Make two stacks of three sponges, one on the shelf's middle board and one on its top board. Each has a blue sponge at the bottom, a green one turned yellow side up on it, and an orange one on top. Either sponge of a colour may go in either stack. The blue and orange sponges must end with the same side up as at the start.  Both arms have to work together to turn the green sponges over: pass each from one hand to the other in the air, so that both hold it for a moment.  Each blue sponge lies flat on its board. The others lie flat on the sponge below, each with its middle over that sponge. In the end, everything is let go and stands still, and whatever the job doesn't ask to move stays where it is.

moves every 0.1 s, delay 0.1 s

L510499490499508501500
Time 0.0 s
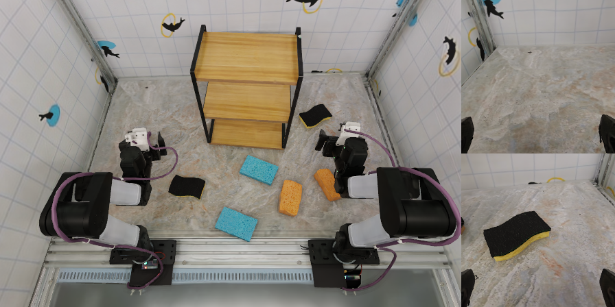C560 R583688377510531595599504488096 L418684375484521596599508514096

L521498481497516502500
L531497473497524503500
L536496471497528503500
L537503470494530504500
L539508469492531504500
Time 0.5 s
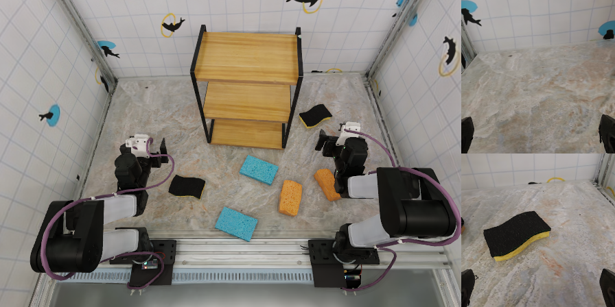C560 R583688377510531595599504488096 L426680367505521598599511493096

L540511469491532504500
L542514467490532504500
L542517466490532504500
L541516465490532504500
L540515465491532504500
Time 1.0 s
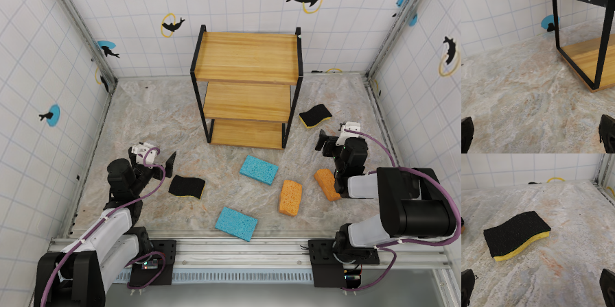C560 R583688377510531595599504488096 L439681357536528589590514459096

L539511465492532503500
L539505466494533503500
L538499466495533503500
L538494467497533502500
L538493465498533502500
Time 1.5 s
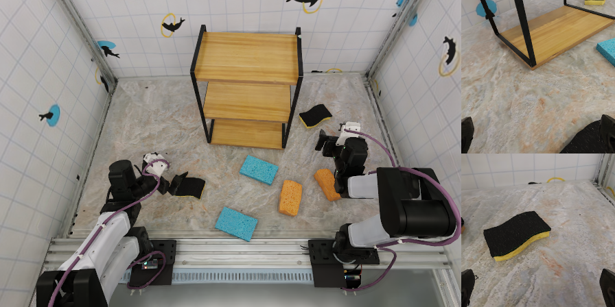C560 R583688377510531595599504488096 L451686345562539568570512430096

L538495462497533501500
L537496460497533501500
L536496460496532501500
L534496459496532501500
L532498458495531501500
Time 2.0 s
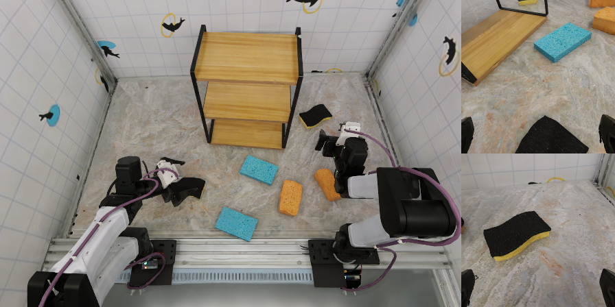C560 R583688377510531595599504488096 L463686333580545540539512409096

L530498458495531501500
L530498458495531500500
L529498459495531500500
L527500460495530500500
L524500463495528499500
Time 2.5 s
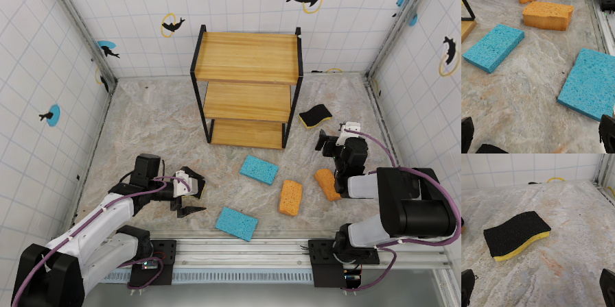C560 R583688377510531595599504488096 L474690319585552505502507400096

L517497473496521498500
L515497478497518497500
L514497481497517497500
L514499481496517497500
L512497484496515497500
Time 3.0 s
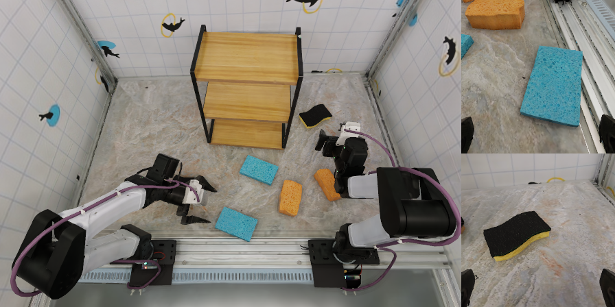C560 R583688377510531595599504488096 L480694311582555484479503402096

L510496487496513496500
L509495488496511496500
L508496489496510496500
L507496489495510496500
L507496490495509496500
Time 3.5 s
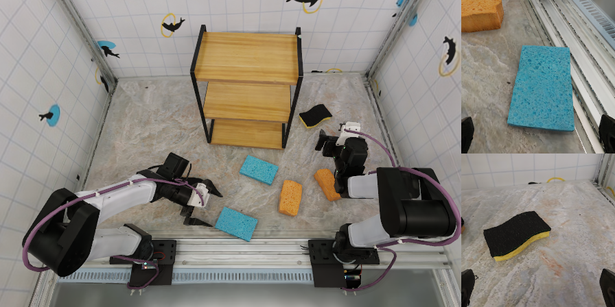C560 R583688377510531595599504488096 L482697309579556475468502405096

L507495490495508496500
L506493490495506496500
L505490492495505495500
L504489494495504495500
L504489494495503495500
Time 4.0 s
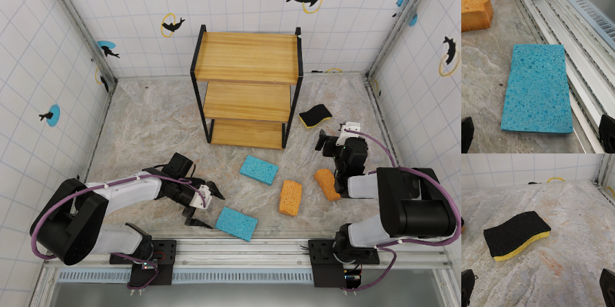C560 R583688377510531595599504488096 L483699309578556471464502407096

L503489493495503496500
L503489493494502496500
L503491494495502497500
L502494495496501498500
L500497496497501499500
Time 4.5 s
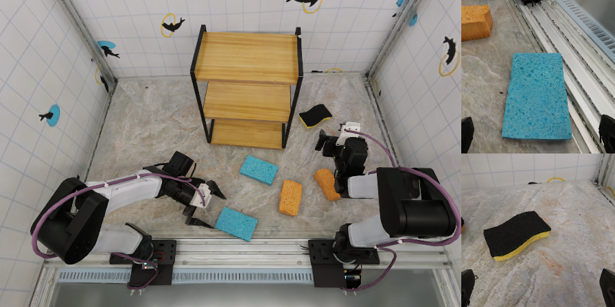C560 R583688377510531595599504488096 L484696308579553468462501407096

L500499497
hold
hold
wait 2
L512506499499501497500
L524511496498501493500
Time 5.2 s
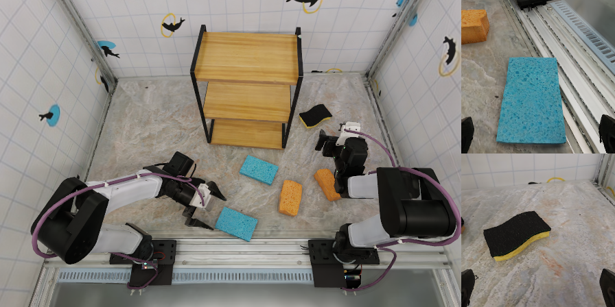C560 R583688377510531595599504488096 L485697306578551464460498408096

L525517497498501492500
L520520500499499492500
L512520504501497494500
L508518505502497495500
L504515503503498496500
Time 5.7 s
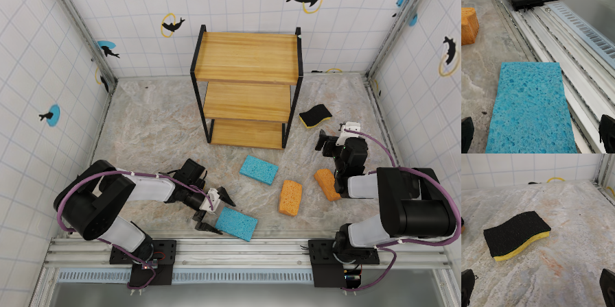C560 R583688377510531595599504488096 L491704305580546462459496409096

L502513503502498497500
L500512501502499497500
L499510499
L498510498
L498509498
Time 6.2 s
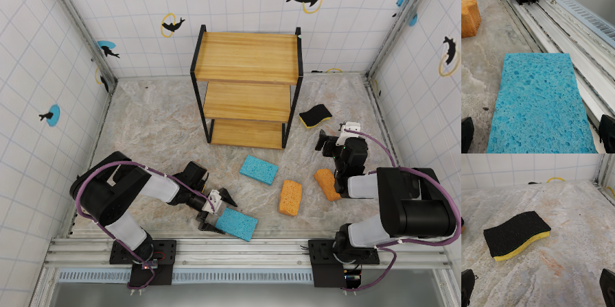C560 R583688377510531595599504488096 L492708306581545462459498409096

L498511498
L497510497
L497507497
L496505496
L496505496
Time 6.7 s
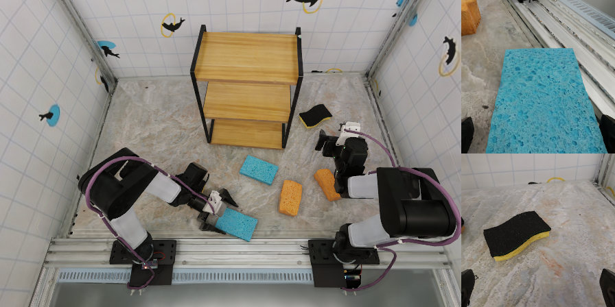C560 R583688377510531595599504488096 L492710306582544463459500409096

L496505496
L496505496
L496505497
L497504498499498502500
L497504498498498503500
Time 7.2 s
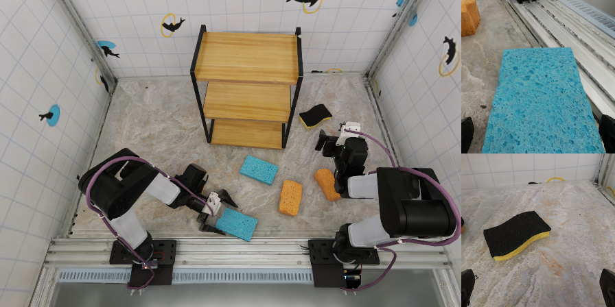C560 R583688377510531595599504488096 L492711306583543464459502409096

L497504498498499503500
L498503499499499503500
L498503499499499503500
L498503499499499503500
L498503499499499503500
L498503499
L498503499
L498503499
L498503499
L498503499
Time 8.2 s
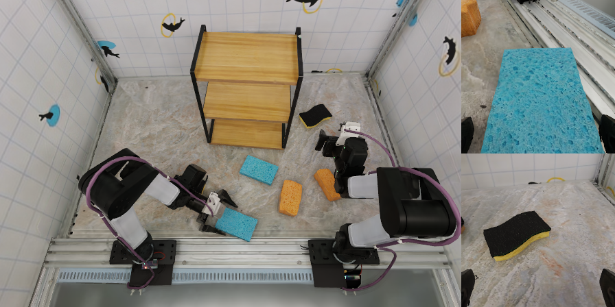C560 R583688377510531595599504488096 L492710306583543464460501409096

L498503499
L498503499
L498503499
L498503499
L498503499499500501460
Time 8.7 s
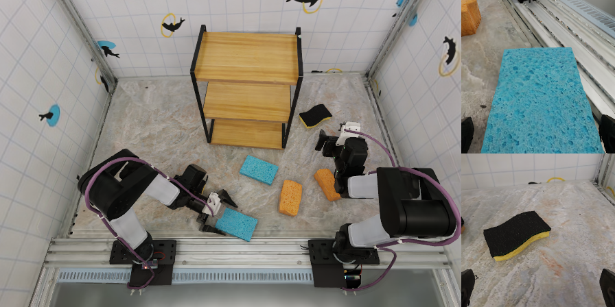C560 R583688377510531595599504488096 L492710306583543464460502409096

L498502499498500501460
L497503498498500501460
L498503499499500501460
L498503499499500501460
L498503499499500501460
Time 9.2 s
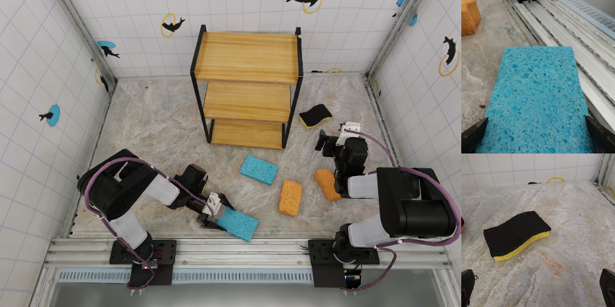C560 R583688377510531595599504488096 L492710305583543464460501409068

L499489502499491502490
L500475504499483502490
L503463511501477502490
L511455521504474498490
L518450532506473496490
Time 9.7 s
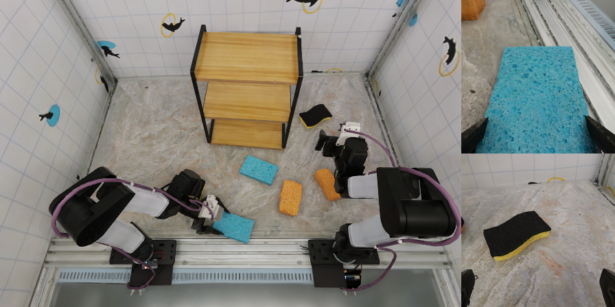C560 R583688377510531595599504488096 L489705304583552482482494402068

L518449533506473494490
L518450534506473494490
L518449536507473494490
L521445539508473493490
L524437544510472491490
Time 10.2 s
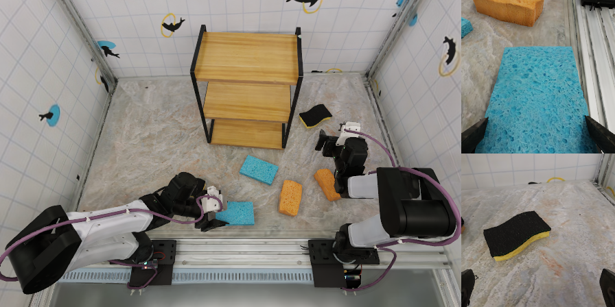C560 R583688377510531595599504488096 L490698311579561510517494402068

L524440538512480489490
L523438538512480488490
L524436538512479488490
L525437532513485486490
L527432535514483484490
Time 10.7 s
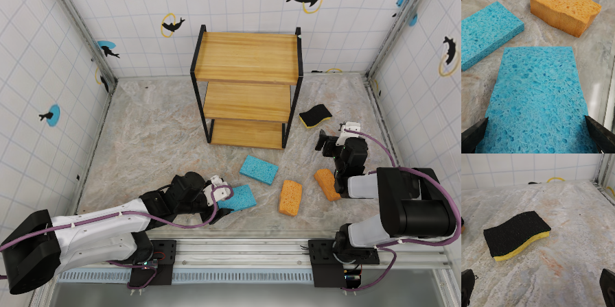C560 R583688377510531595599504488096 L492691319569565532542499409068

L526432537513480485490
L526435531513485484490
L528432535513482484490
L525435536512479485490
L526439530511485485490
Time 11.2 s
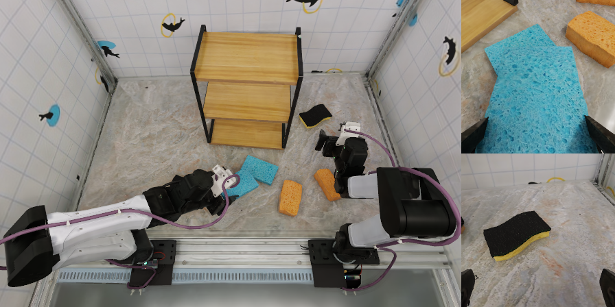C560 R583688377510531595599504488096 L494683327558564551562505422068

L526436533512483483490
L525436535512480483490
L528433538512476483490
L526438531512483483490
L523439532511481483490
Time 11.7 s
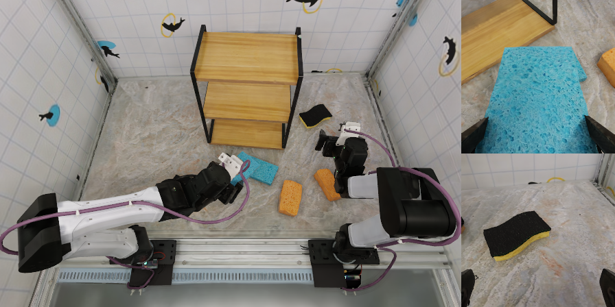C560 R583688377510531595599504488096 L497674335543560568580510440068

L521442533511479484490
L525439537511476484490
L524441537511476483490
L520447534511477483490
L517454529510481484490
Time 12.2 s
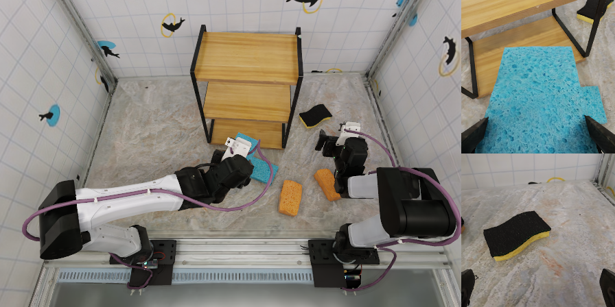C560 R583688377510531595599504488096 L500666345523554581593512466068

L516460522509487486490
L516463520508489486490
L517464519508491486490
L519465519508491486490
L519466519508492486490
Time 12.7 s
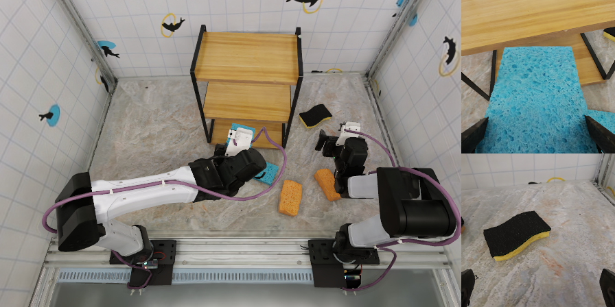C560 R583688377510531595599504488096 L499663349511552585597512480068

L519466520508492486490
L518467520508492486490
L518468517507494487490
L518470514507496487490
L517472513507498487490
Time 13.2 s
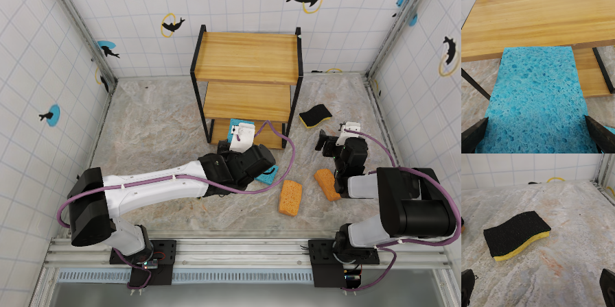C560 R583688377510531595599504488096 L500661351505550586599512488068

L518473512507499487490
L519473512507500487490
L519474512506500488490
L518476511506500488490
L515480510505500490490
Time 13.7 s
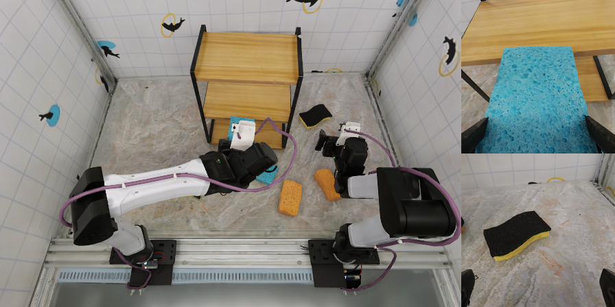C560 R583688377510531595599504488096 L502658352505548587599508489068

L511486508505500491490
L508490506504500493490
L506493504503501495490
L504496503502501497490
L502498501
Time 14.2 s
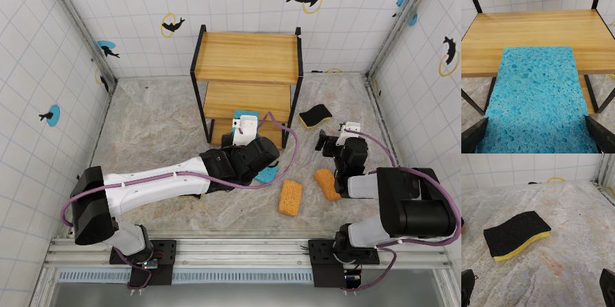C560 R583688377510531595599504488096 L505654355509544589599501490068

hold
L499502499
L499503499
L498503499
L498503498
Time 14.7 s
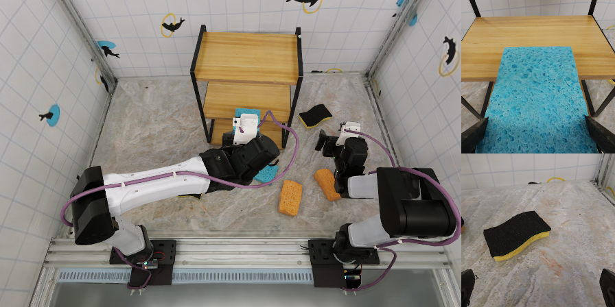C560 R583688377510531595599504488096 L505654355509543590599501489068

L498503498
L498503498
L499502499
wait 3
L500504513
L501508528500499500490
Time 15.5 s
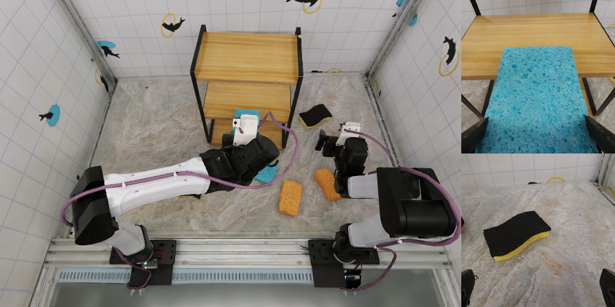C560 R583688377510531595599504488096 L504655356508543590600502490068

L503512540
L509517544499500500490
L515516544
L519509542500503498490
L520497531502503496490
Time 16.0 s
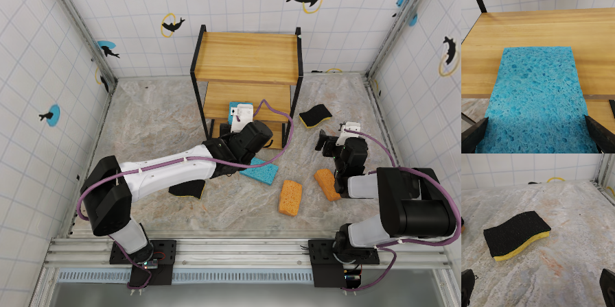C560 R583688377510531595599504488096 L501663371501546589600507495068

L520493528503503495490
L519493526502504495490
L517496528502503496490
L515498526501503496490
L515498522501503496490
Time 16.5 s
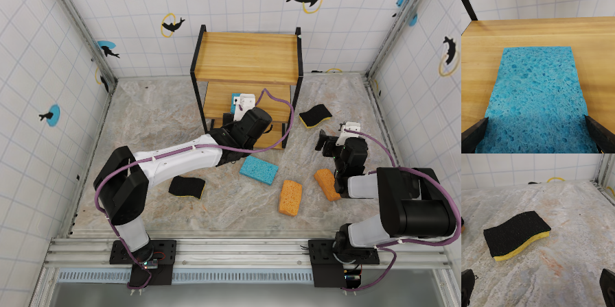C560 R583688377510531595599504488096 L503664380502545589600506495068

L516496518501503496490
L516495517501503496490
L515498514501503496490
L514501512501503496490
L513504510501503496490
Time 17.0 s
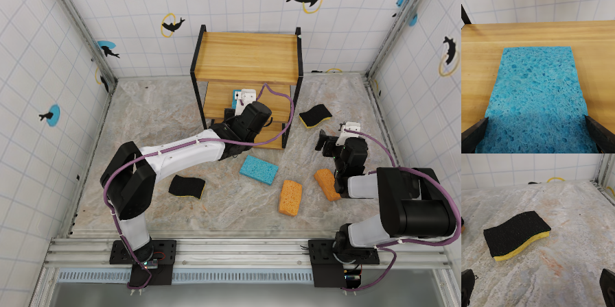C560 R583688377510531595599504488096 L504664384502545589600505495068

L513504509501503497490
L512503508501503497490
L511503506501502497490
L510502506501502497490
L509503505
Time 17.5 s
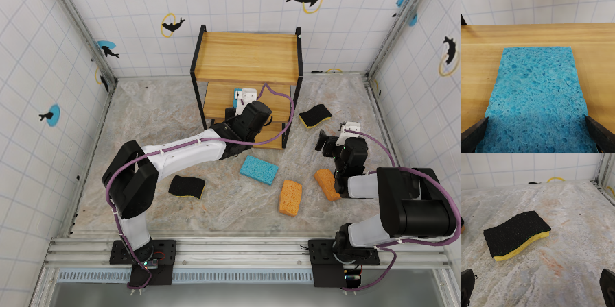C560 R583688377510531595599504488096 L505664385504544590600504494068

L509504505
L508504504
L505501503
L503498502
L502498501
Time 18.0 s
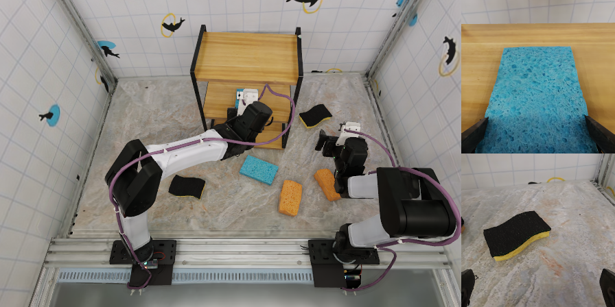C560 R583688377510531595599504488096 L507666386506544590600502493068

L502498501
L501498500
hold
hold
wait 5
L499499499500500501529
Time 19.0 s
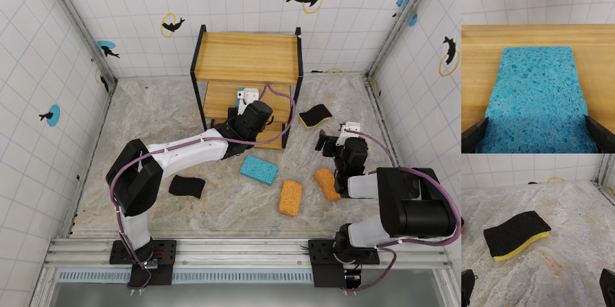C560 R583688377510531595599504488096 L507666387506544590600501492068

L499499499500500501529
L499499500500500501524
hold
hold
hold
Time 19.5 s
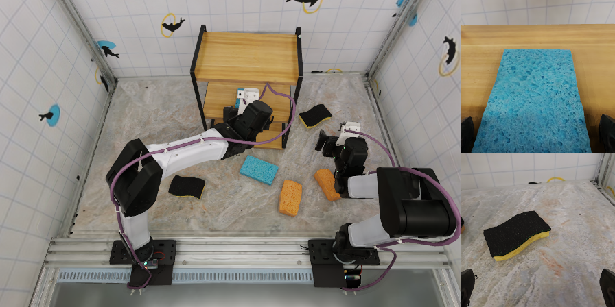C560 R583688377510531595599504488096 L507666387506544590600502492096

L499494486499502501500
L498487472499504502500
L497482460498505502500
L495481452497512505500
L493486450496517507500
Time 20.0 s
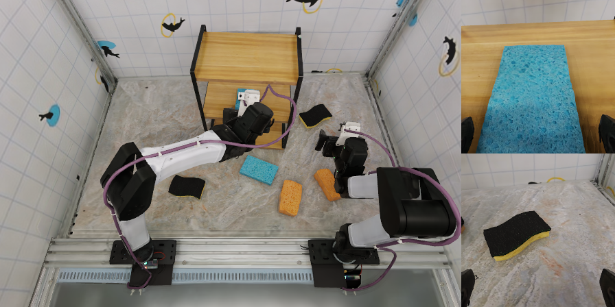C560 R583688377510531595599504488096 L508661379510545589599504487096

L486498456495521511500
L484507460493525512500
L480513463492527513500
L476514466492527513500
L470514468493528512500
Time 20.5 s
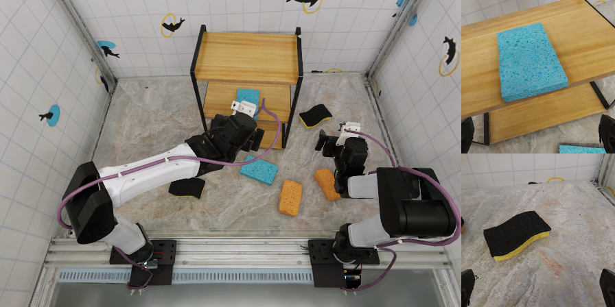C560 R583688377510531595599504488096 L499659364528553580590515458096

L468515468493529512500
L467517467492529512500
L468518467492530511500
L469522466491530511500
L468526466491531510500
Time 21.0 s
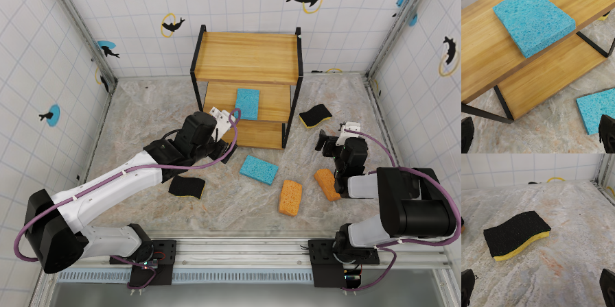C560 R583688377510531595599504488096 L483661357541563566572523434096

L469528465490531509500
L470530465490531509500
L471530465490532507500
L472531464489532506500
L472532464489532505500
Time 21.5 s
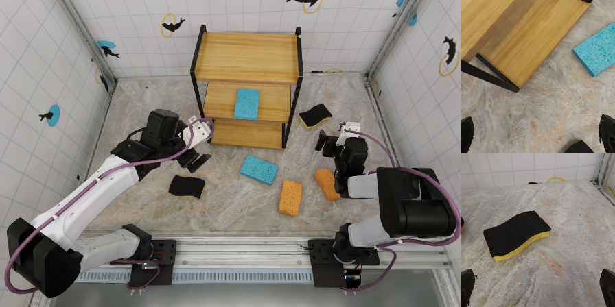C560 R583688377510531595599504488096 L466669352548574547548523416096

L474532464489532504500
L476533464488532503500
L476535465487532503500
L477534466487532502500
L479529468488531501500
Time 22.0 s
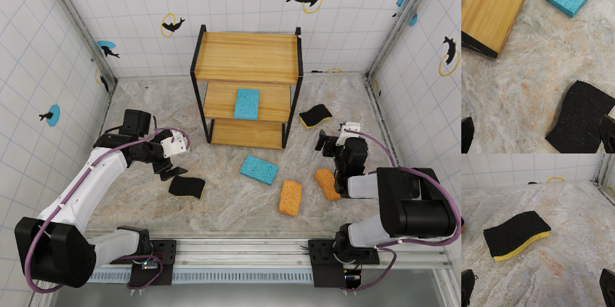C560 R583688377510531595599504488096 L451681345549584522519514403096

L490516474492525498500
L494514476493523497500
L496514477492521497500
L494516478491519497500
L497512480491514497500
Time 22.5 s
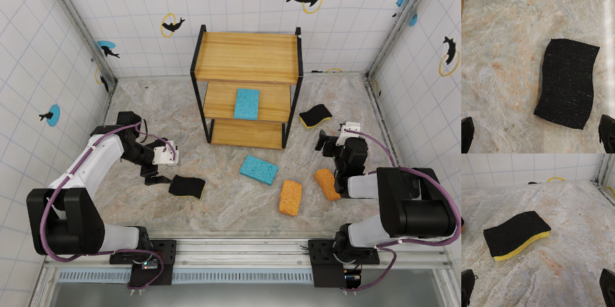C560 R583688377510531595599504488096 L444688342549587506496509401096

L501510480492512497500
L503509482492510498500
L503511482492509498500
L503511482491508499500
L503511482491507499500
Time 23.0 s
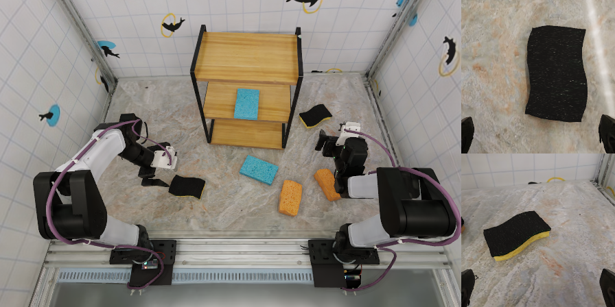C560 R583688377510531595599504488096 L443692341549587498483507402096

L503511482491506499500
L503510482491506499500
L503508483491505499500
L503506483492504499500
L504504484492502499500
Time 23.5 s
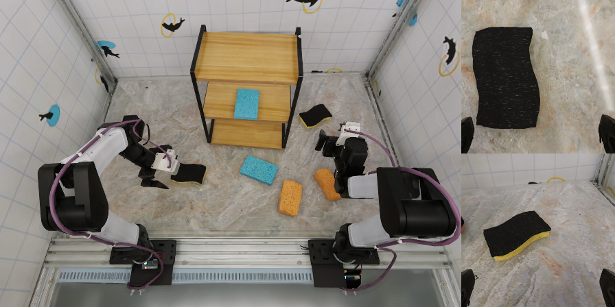C560 R583688377510531595599504488096 L443695340547588494478505403096

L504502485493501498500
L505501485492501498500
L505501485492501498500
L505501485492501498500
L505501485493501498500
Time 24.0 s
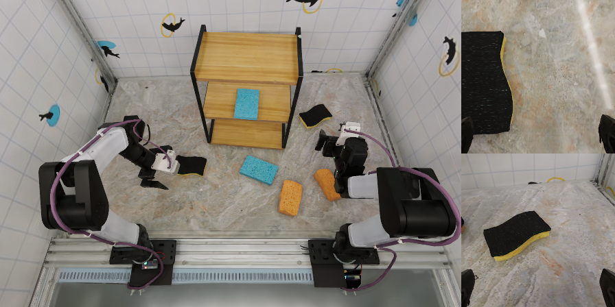C560 R583688377510531594599504488096 L443695339547588492477503403096

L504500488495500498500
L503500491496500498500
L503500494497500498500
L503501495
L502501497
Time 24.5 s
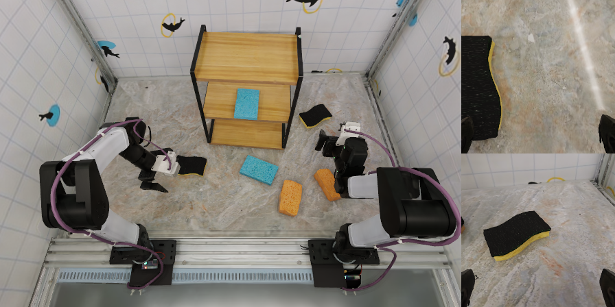C560 R583688377510531594599504488096 L443695337547587488477499403096

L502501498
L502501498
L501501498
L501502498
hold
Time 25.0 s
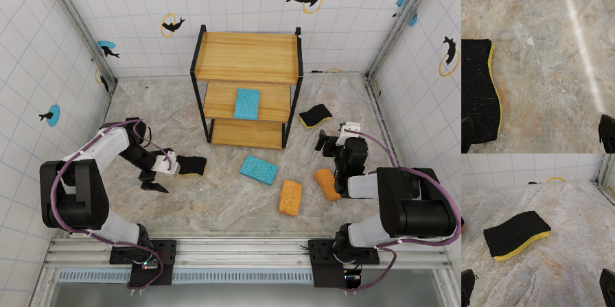C560 R583688377510531594599504488096 L444695336548587487477499403096

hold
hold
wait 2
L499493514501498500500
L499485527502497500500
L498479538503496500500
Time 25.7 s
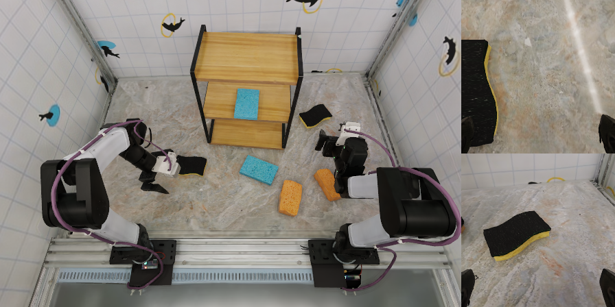C560 R583688377510531594599504488096 L444695338549586486477497403096

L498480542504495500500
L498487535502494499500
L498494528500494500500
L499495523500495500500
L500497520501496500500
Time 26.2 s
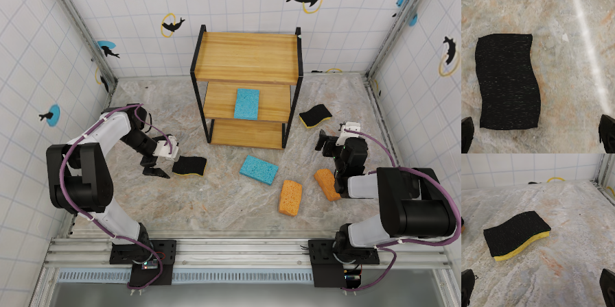C560 R583688377510531594599504488096 L444693350549586490480500402096

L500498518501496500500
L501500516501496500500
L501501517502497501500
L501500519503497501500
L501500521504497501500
